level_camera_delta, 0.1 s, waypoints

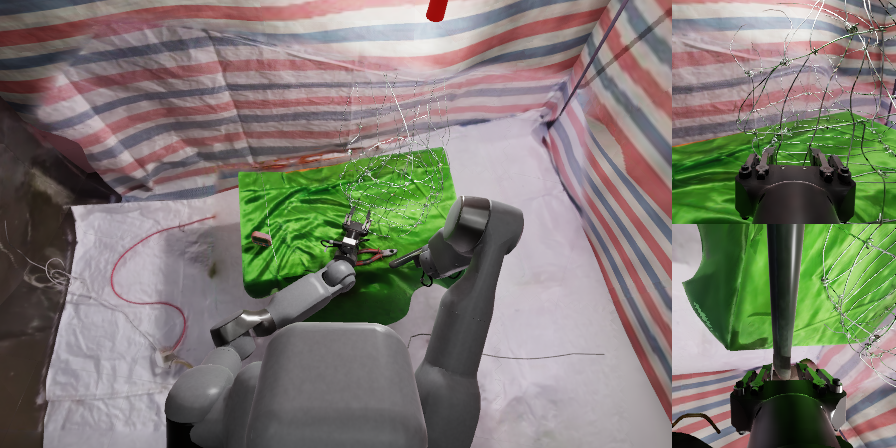R 413 1163 451, 47 70 54, -43 -35 83, 35. L 96 1192 560, 29 27 92, 95 0 -30, 47. Camera 1264, 0 92 38, 100 0 0

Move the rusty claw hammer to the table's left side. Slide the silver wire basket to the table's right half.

R500500501499500500465 L524498505501502500457
